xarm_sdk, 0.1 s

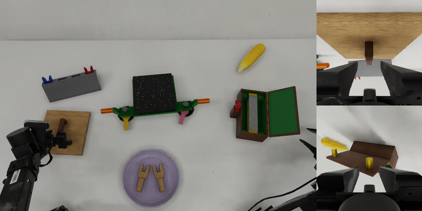R 273 -498 114, 67 55 -50, -74 56 -37, 39. L 308 370 64, 73 -4 -68, 5 100 0, 46. Camera -18 -20 885, 47 2 -88, 1 -100 -2
right.set_servo_cartesian([273.2, -497.8, 114.5, -143.1, 51.6, -96.7])
right.set_gripper_position(374)
left.set_servo_cartesian([307.8, 370.3, 63.6, 180.0, 47.2, 177.0])
left.set_gripper_position(448)

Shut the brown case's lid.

right.set_servo_cartesian([273.5, -497.1, 113.9, -143.1, 51.8, -96.7])
right.set_gripper_position(369)
left.set_servo_cartesian([307.7, 370.3, 63.6, 179.8, 47.2, 176.8])
left.set_gripper_position(442)
